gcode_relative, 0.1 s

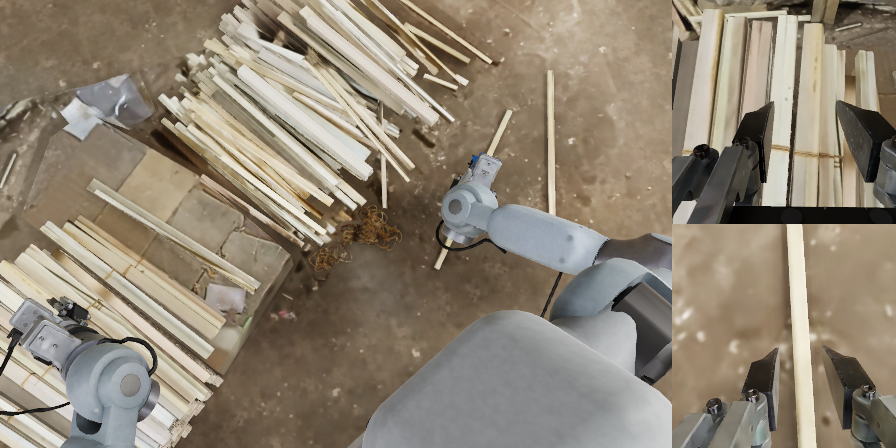R 296 -481 25, 19 -45 -87, -92 -39 0, 29. L 536 303 374, 69 21 -69, 30 -95 1, 41. Camera 117 66 1437, 21 -18 -96, -65 -76 0

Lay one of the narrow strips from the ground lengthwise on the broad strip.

T1 G91 G1 X-0.2 Y-0.1 Z-2.8 A0.0 B0.0 C0.0 S30.4
T2 G91 G1 X0.0 Y0.0 Z0.0 A0.0 B0.0 C0.0 S41.2
